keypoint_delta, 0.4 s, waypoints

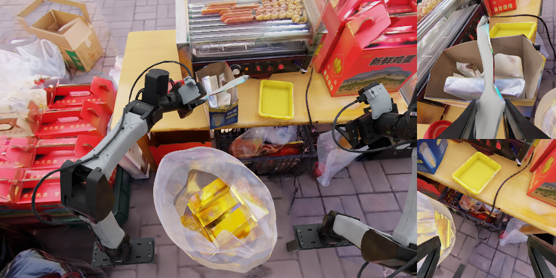R 388 576 374, -26 72 64, 88 -10 47, 97. L -44 655 523, 73 45 51, 38 34 -86, 30. Camera 816, -2 88 48, 100 2 0

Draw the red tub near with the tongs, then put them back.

R500500500496501497504500502 L495497492485491528507512477
